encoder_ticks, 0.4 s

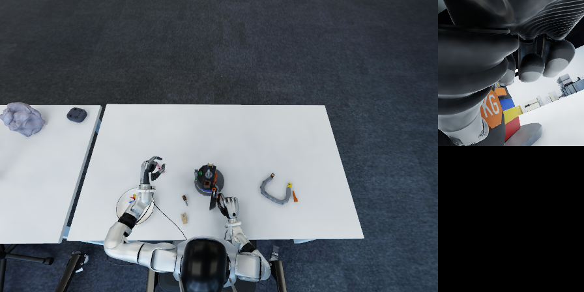R joints 8 -25 46 -1 -47 14 -42, 278 -28 59, 43 84 -34, 70 -6 71, 35, tips -39 70 131, -38 118 130, -32 75 77, -47 78 73, -57 81 60. L joints -11 80 -33 -7 -39 -19 36, 352 222 278, 59 -81 2, 68 51 53, 18, tips 14 80 130, 12 112 129, 14 81 76, 29 84 75, 42 84 66. Camera -6 -28 1121, 48 2 -88, 8 -100 2
2136,1767,2574,2036,1512,2207,1569,35,-39,70,131,-38,118,130,-32,75,77,-47,78,73,-57,81,60,1927,2955,1667,1970,1606,1835,2463,18,14,80,130,12,112,129,14,81,76,29,84,75,42,84,66

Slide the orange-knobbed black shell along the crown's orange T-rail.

2116,1773,2571,2079,1523,2183,1556,0,-39,70,131,-38,118,130,-32,75,77,-47,78,73,-57,81,60,1927,2955,1667,1970,1606,1835,2463,22,14,81,130,12,111,129,14,81,76,29,84,75,42,84,66
